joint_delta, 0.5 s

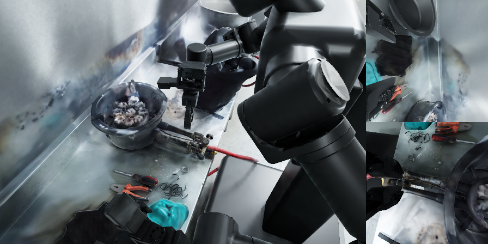R joints -31 -43 53 -113 -137 46 -86, 283 -105 145, 0 11 -99, 17 -98 -11, 18. L joints 48 22 39 -140 34 40 -17, 324 395 230, 81 -12 -58, -14 -99 1, 82. Camera 59 544 844, 25 -66 -71, -93 -36 1

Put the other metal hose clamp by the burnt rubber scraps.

R373556729423494210463482
